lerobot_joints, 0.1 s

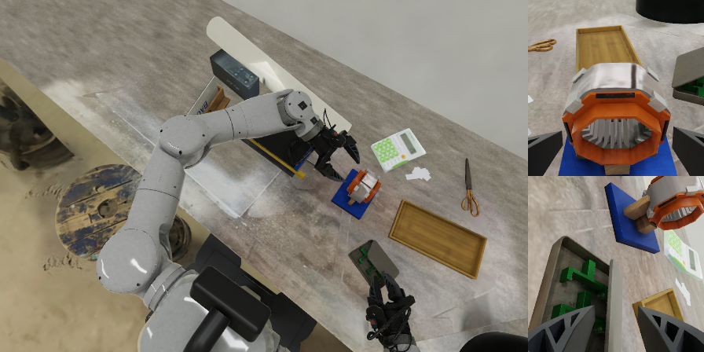R joints 107 -33 -162 -133 9 -19 -24, 314 -299 80, 74 47 -47, 61 -21 76, 31. L joints 2 -65 12 -57 -71 1 -58, 529 -58 133, -3 -88 -47, -100 4 -1, 84. Camera 119 -26 954, 28 20 -94, 57 -82 0
{"right_j1.pos": 106.5, "right_j2.pos": -33.2, "right_j3.pos": -162.3, "right_j4.pos": -132.7, "right_j5.pos": 9.2, "right_j6.pos": -19.2, "right_j7.pos": -24.2, "right_grip.pos": 34, "left_j1.pos": 2.1, "left_j2.pos": -64.8, "left_j3.pos": 12.4, "left_j4.pos": -57.4, "left_j5.pos": -71.0, "left_j6.pos": 1.3, "left_j7.pos": -58.3, "left_grip.pos": 94}

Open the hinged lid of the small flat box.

{"right_j1.pos": 103.8, "right_j2.pos": -32.3, "right_j3.pos": -162.8, "right_j4.pos": -132.5, "right_j5.pos": 6.2, "right_j6.pos": -17.9, "right_j7.pos": -29.6, "right_grip.pos": 33, "left_j1.pos": 2.1, "left_j2.pos": -64.8, "left_j3.pos": 12.4, "left_j4.pos": -57.4, "left_j5.pos": -71.0, "left_j6.pos": 1.3, "left_j7.pos": -58.3, "left_grip.pos": 94}
